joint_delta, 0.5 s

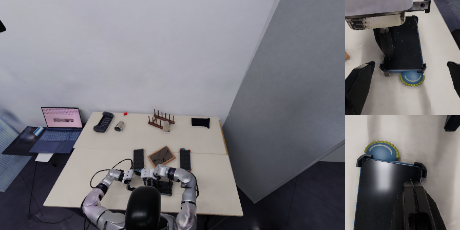R joints -91 -23 86 16 54 42 35, 282 43 38, -3 40 -91, 100 5 -1, 0. L joints -50 66 -62 23 -53 -21 -73, 256 103 83, -11 -90 -42, -99 12 1, 82. Camera -101 -68 1036, 70 -3 -71, -2 -100 2

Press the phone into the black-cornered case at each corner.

R546269503236515496449500 L500500500500500500500501
